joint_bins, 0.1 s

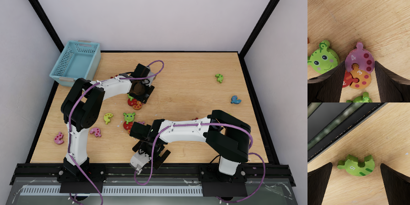R joints 71 105 60 -41 -15 -71, 97 -7 17, -20 16 -97, 62 79 0, 86. L joints -33 120 80 -24 1 0, 383 60 24, 37 -24 -90, -54 -84 0, 50. Camera -119 -3 849, 50 0 -86, 0 -100 0

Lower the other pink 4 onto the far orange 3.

128 128 128 128 128 128 247 128 128 128 128 128 128 139
